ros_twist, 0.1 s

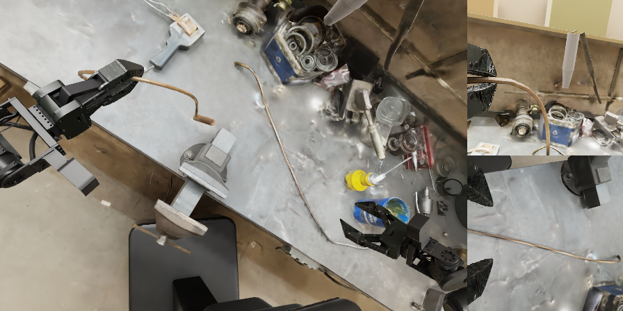R 230 -346 209, 46 34 -82, 59 -81 0, 69. L 531 230 392, 62 -77 -13, -21 0 -98, 7. Camera 311 219 905, 12 -31 -94, -4 -95 30

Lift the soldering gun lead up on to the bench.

right_twist: {linear: {x: 0.000, y: 0.000, z: 0.000}, angular: {x: 0.00, y: 0.00, z: 0.00}}
right_gripper: {position: 0.070}
left_twist: {linear: {x: 0.189, y: -0.206, z: -0.002}, angular: {x: -0.03, y: 0.13, z: 0.00}}
left_gripper: {position: 0.000}
